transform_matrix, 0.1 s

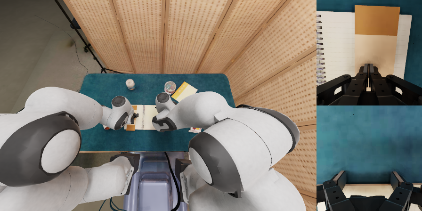R 410 -6 12, 1 -4 -100, -100 -5 0, 70. L 356 236 28, 0 1 -100, -12 99 1, 1. Camera 158 8 846, 37 4 -93, 10 -99 0
right matrix: 0.053 -0.999 0.007 0.410 -0.998 -0.053 -0.036 -0.006 0.036 -0.005 -0.999 0.012; gripper: 0.070
left matrix: -0.993 -0.119 0.000 0.356 -0.119 0.993 0.013 0.236 -0.001 0.013 -1.000 0.028; gripper: 0.001

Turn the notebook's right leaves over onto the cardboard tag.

right matrix: 0.046 -0.999 -0.010 0.412 -0.999 -0.045 -0.028 0.007 0.027 0.011 -1.000 0.023
left matrix: -0.993 -0.122 0.004 0.352 -0.122 0.993 -0.009 0.229 -0.002 -0.009 -1.000 0.016; gripper: 0.000
